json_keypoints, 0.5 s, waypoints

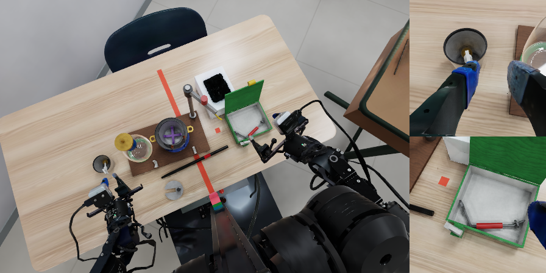R 206 -216 190, 75 24 -62, 31 -95 0, 92. L 262 268 125, 90 10 -43, 9 -100 -4, 25. Camera 144 1 770, 18 -8 -98, -41 -91 0
{"right": {"points": [116.6, -244.7, 263.8, 189.1, -162.4, 189.6, 223.6, -269.0, 189.7]}, "left": {"points": [154.1, 256.2, 176.3, 264.0, 245.1, 124.2, 260.1, 290.1, 125.9]}}

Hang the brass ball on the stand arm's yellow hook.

{"right": {"points": [116.6, -244.6, 263.8, 188.9, -161.9, 189.6, 223.8, -269.4, 189.7]}, "left": {"points": [145.5, 254.2, 146.2, 259.3, 259.0, 102.0, 248.3, 303.7, 102.3]}}
